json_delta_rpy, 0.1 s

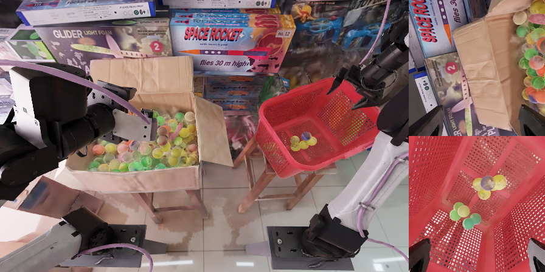R 400 -436 957, 6 15 -99, -58 -80 -16, 82. L 259 174 1088, 81 -23 -53, -49 21 -84, 62. Camera -25 1 1421, 52 1 -85, 1 -100 -1

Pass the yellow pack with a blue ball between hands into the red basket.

{"done": true}
